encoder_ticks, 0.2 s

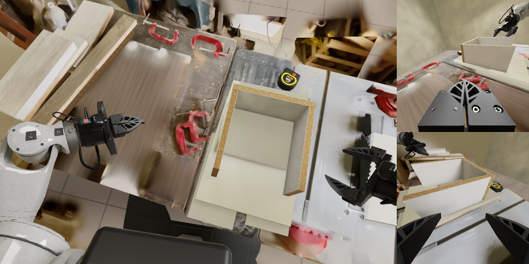R joints 13 25 -30 -102 47 -2 62, 303 -370 136, 44 69 -57, 84 -54 1, 89. L joints 117 -57 -111 -119 -17 12 -64, 344 174 138, 49 -80 -35, -87 -48 -11, 0. Camera 107 -28 801, 33 5 -94, 15 -99 0
2194,2335,1702,891,2586,2022,2750,89,3375,1401,786,694,1854,2190,1324,0

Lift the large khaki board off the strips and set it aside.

2197,2312,1680,912,2593,1997,2751,89,3342,1412,825,709,1865,2189,1325,0
